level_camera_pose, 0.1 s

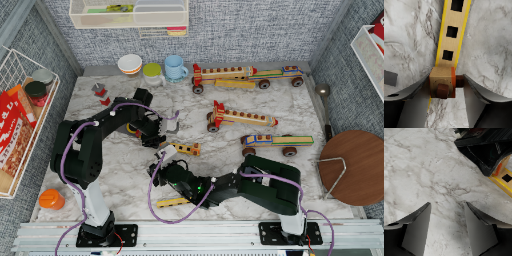R -154 792 338, -70 24 67, 71 20 67, 49. L -152 819 455, 50 87 -2, -2 -1 -100, 43. Camera 859, -2 84 54, 100 2 0
R462698335430524567571520567049 L462705364550587498498499400043

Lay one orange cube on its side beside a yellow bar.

R462698335430524567571520567050 L462706363548587505516498401000
